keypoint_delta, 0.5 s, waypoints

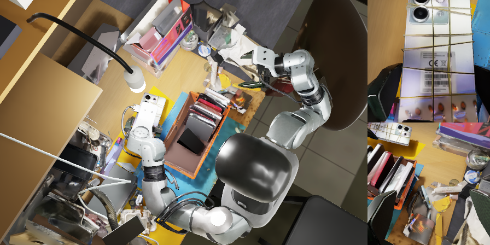R 177 957 350, -81 59 7, 13 7 99, 82. L -119 1063 213, 3 87 49, 95 12 -28, 76. Camera 1142, 0 98 20, 100 0 0

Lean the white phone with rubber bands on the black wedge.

L532397493419522444525515463
